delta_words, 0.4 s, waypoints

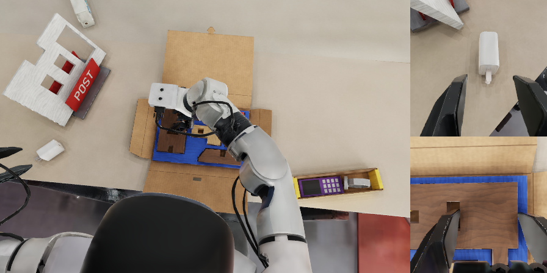R -73 661 249, -45 89 2, 9 2 100, 56. L -402 623 138, 60 65 47, 62 0 -79, 42. Camera 684, 0 96 29, 100 0 0

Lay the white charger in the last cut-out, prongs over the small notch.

R right 1 up 24 tipaway 0 open 14 L right 27 down 32 away 19 tipaway 0 close 1
